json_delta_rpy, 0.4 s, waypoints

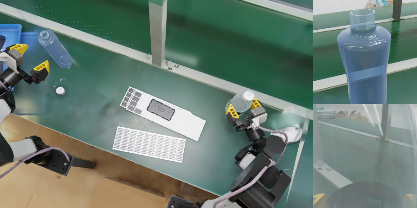R 412 -310 137, 74 67 1, 67 -74 5, 62. L 313 423 179, 95 -27 -13, -28 -96 -4, 93. Camera 74 -122 1031, 25 9 -96, 35 -94 0

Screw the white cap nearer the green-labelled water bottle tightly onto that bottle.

{"right": {"position": {"x": -3.7, "y": 0.9, "z": -24.9}, "rotation": {"roll": 2.3, "pitch": 3.3, "yaw": 1.2}, "grip": 0.54}, "left": {"position": {"x": 4.4, "y": 4.3, "z": 7.7}, "rotation": {"roll": -3.7, "pitch": -1.0, "yaw": -4.1}, "grip": 1.00}}
